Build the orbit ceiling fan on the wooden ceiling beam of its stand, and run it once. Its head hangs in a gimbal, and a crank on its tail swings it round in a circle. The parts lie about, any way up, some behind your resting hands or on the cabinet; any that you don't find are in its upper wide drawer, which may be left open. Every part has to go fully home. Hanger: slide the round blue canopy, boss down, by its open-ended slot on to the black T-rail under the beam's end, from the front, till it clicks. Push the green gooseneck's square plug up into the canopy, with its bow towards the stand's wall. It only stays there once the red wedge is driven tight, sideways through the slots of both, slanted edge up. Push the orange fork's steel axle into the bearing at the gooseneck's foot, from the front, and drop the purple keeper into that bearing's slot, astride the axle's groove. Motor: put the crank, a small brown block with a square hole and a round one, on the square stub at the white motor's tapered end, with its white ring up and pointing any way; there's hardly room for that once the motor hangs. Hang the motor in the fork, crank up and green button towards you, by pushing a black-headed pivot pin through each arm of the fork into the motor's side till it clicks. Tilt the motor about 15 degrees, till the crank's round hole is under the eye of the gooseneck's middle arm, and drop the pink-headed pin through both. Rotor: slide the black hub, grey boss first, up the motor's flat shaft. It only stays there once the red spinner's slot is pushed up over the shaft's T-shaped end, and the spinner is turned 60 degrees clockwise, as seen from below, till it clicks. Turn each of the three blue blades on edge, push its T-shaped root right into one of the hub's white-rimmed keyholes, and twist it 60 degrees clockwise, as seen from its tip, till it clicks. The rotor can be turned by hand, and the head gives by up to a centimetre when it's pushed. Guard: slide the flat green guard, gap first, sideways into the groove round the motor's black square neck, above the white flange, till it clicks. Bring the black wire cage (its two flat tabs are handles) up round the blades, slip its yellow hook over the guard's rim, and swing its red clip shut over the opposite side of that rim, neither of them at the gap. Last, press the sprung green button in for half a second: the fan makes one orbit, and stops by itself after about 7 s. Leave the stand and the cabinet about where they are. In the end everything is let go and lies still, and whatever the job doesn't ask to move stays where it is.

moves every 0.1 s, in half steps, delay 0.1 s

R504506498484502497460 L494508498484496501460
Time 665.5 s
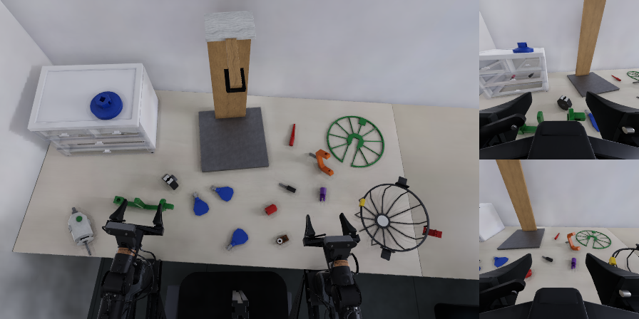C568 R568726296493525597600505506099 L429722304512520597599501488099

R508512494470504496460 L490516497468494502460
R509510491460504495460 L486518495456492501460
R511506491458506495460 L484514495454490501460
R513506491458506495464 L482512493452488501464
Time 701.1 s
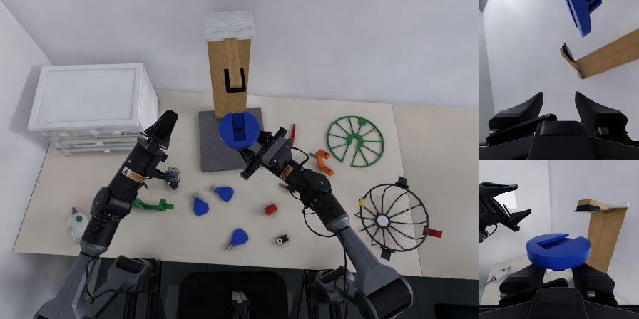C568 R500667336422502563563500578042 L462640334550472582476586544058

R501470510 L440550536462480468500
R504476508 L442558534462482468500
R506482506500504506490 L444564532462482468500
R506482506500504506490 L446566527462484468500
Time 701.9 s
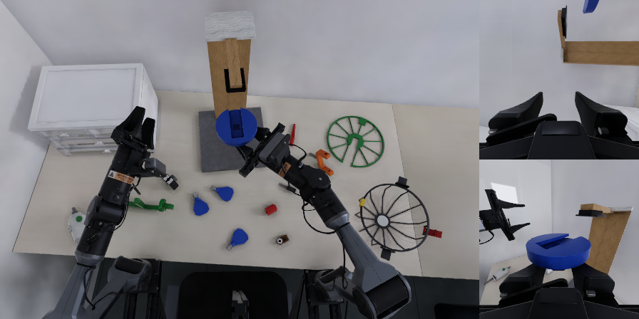C568 R499666336422502562562499578042 L446649338528486595510599512058

R506482504 L445570515466480466500
R506482504 L447570511468480466500
R506482504 L450568509470480468500
R506482504 L456564507472482472500
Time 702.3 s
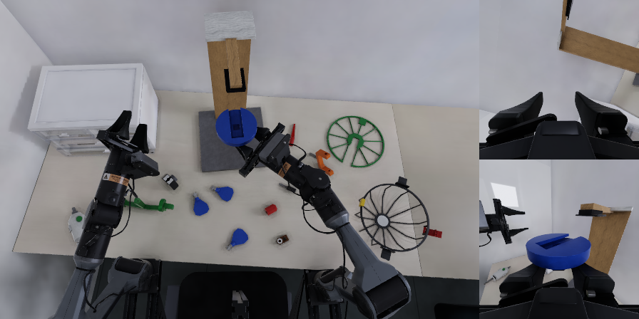C568 R499666336422502562562499578042 L438656339516496599533594499058

R506482504 L462558506477484477500
R506482504 L472548508483488487500
R506482504 L478546507485490491500
R506482502 L480544507486492493500
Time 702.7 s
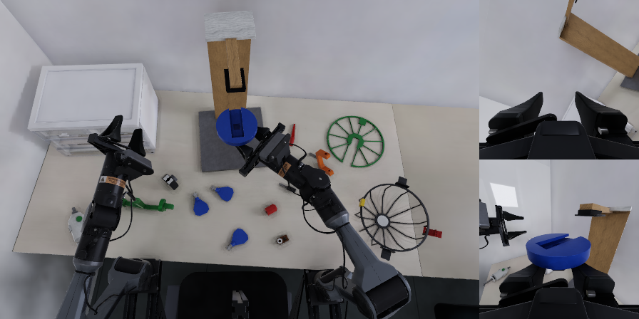C568 R499666337422502563563499578042 L434659338510501599545589494058

R506484502 L478544505486490495500
R506484502 L478544505486490495500
R504484502 L478544505484490493500
R504484502 L478544505484490495500
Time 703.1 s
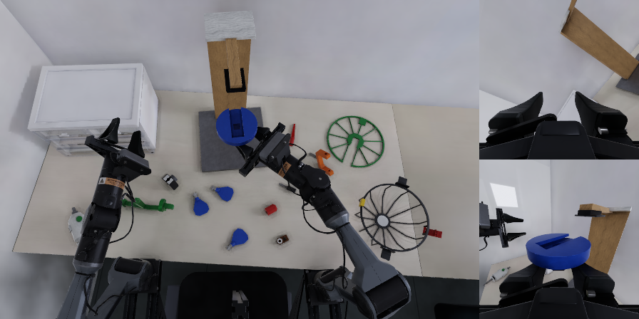C568 R499666337422502563563499578042 L432661338507504600551585493058

R506484502 L482540507486492499500
R506484502 L486534507490494501500
R504484502 L491530509492496502500
R504484502 L491530509492496504500
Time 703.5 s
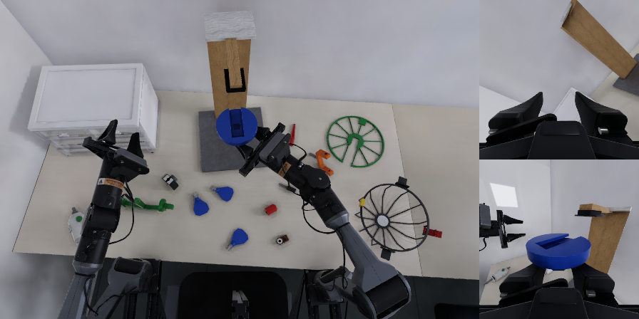C568 R499666337422502563563499578042 L430663337505507600555583491058

R506484502 L493528508492498506500
R506484502 L493528508492498506500
R504484502 L493528508493498508500
R504484502 L495526508493498508500
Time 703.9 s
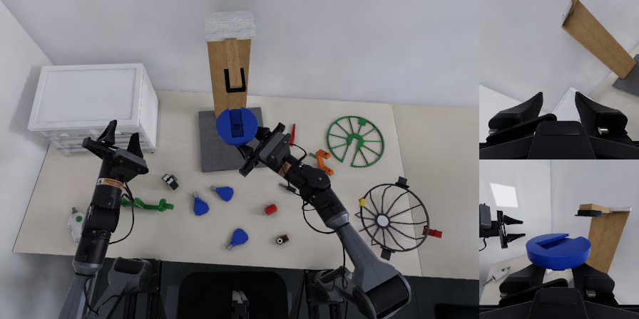C568 R499666337422502563563499578042 L430664337505508600556582491058

R506484502 L495526508493498508500
R506484502 L495526508495498508500
R504484502 L495526508495498508500
R504484502 L495526508492498506500
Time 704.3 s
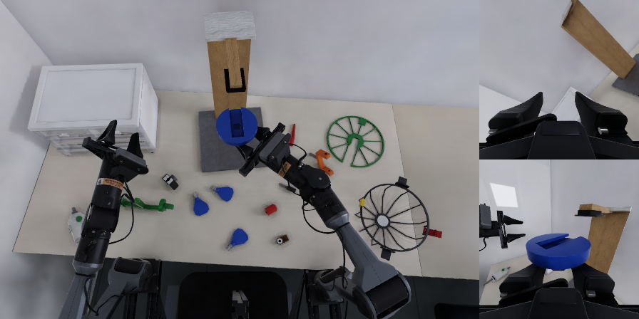C568 R499666337422502563563499578042 L430664337505508600556582491058

R506484502 L495524508494498506500
R506484502 L495524508495498508500
R504484502 L495524508495498508500
R504484502 L495524508495498508500
R504484502 L495524508494498506500
R504484502 L495524508494498506500
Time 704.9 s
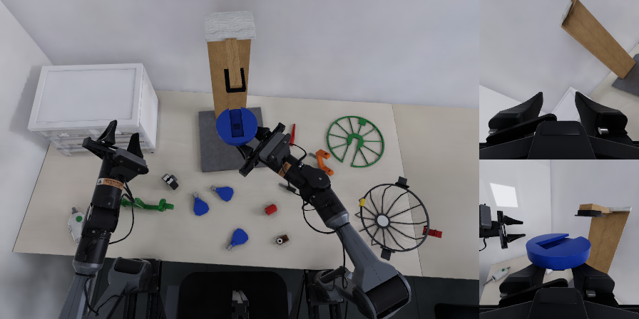C568 R499666337422502563563499578042 L430664337505508600556582491058

R506484502 L496520506494498506500
R504486502 L496518506494498506500
R504490500 L496518506494498506500
R504492502 L496518506494498504500
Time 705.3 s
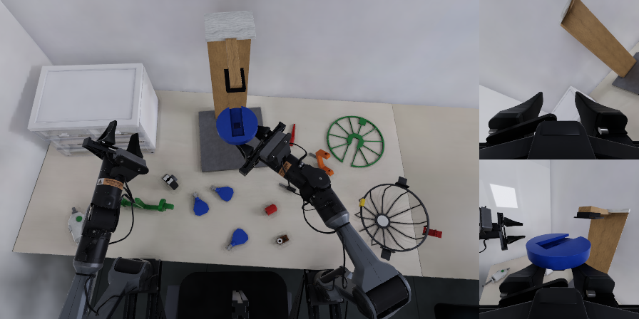C568 R500664337422501563563499578042 L430664337504508600555583491058

R504492502 L496518506494498504500
R504492500 L496518506494498504500
R504494500 L496518506494498504500
R504494502 L496518506494498504500
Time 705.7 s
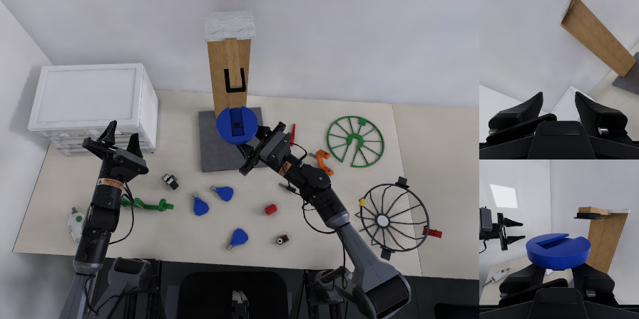C568 R500664337422501563563499578042 L429664337504508600555583491058

R504494500 L496518506494498504500
R504494500 L496518506494498504500
R504494502 L496518506494498504500
R504494500 L496518506494498504500
R504494500 L496518506494498504500
R504494500 L486534503487494491500
R504494500 L476552498481488479500
R504494500 L469566492474484470500
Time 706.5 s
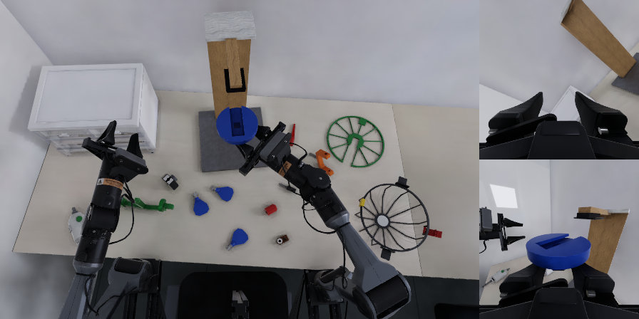C568 R500664337422501563563499578042 L429665337503510599558581490058

R504494500 L467572486472482464500
R502494500 L471574484472480462500
R502494500 L475574482471482460500
R502494500 L479576479469482460500
